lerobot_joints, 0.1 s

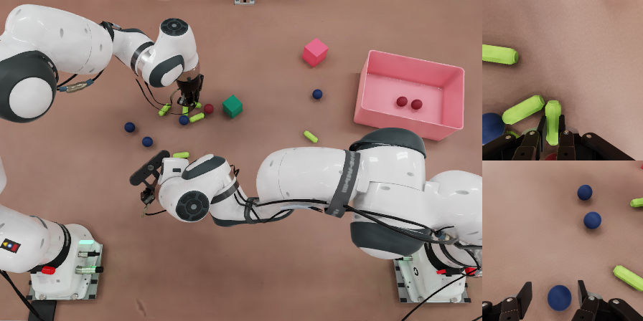R joints 83 51 -8 -85 -51 163 80, 201 274 66, 43 45 -78, 72 -69 -1, 58. L joints -22 35 -14 -113 12 145 -106, 501 183 23, -1 0 -100, 89 -45 -1, 17. Camera -107 9 1032, 36 1 -93, 1 -100 0
{"right_j1.pos": 82.6, "right_j2.pos": 50.9, "right_j3.pos": -7.9, "right_j4.pos": -85.3, "right_j5.pos": -51.0, "right_j6.pos": 163.3, "right_j7.pos": 79.8, "right_grip.pos": 65, "left_j1.pos": -21.6, "left_j2.pos": 34.8, "left_j3.pos": -13.8, "left_j4.pos": -112.7, "left_j5.pos": 12.3, "left_j6.pos": 144.8, "left_j7.pos": -105.7, "left_grip.pos": 20}

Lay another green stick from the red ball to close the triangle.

{"right_j1.pos": 82.4, "right_j2.pos": 50.3, "right_j3.pos": -7.6, "right_j4.pos": -86.0, "right_j5.pos": -50.8, "right_j6.pos": 163.1, "right_j7.pos": 79.6, "right_grip.pos": 66, "left_j1.pos": -23.0, "left_j2.pos": 35.0, "left_j3.pos": -13.5, "left_j4.pos": -112.0, "left_j5.pos": 13.0, "left_j6.pos": 144.8, "left_j7.pos": -107.0, "left_grip.pos": 0}
